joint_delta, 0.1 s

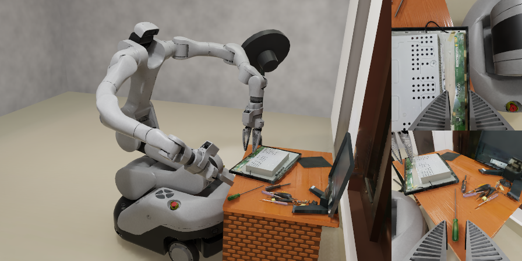R joints -41 -63 -37 -73 34 -6 64, 427 -264 97, 33 70 -63, 91 -41 1, 35. L joints -14 47 99 -102 -20 49 -62, 356 139 81, -1 -14 -99, -100 5 0, 35. Base. Camera 1047 -1579 847, -47 81 -34, 86 51 0

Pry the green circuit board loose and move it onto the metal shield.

R499494502494502494502501 L488499520502479495514502
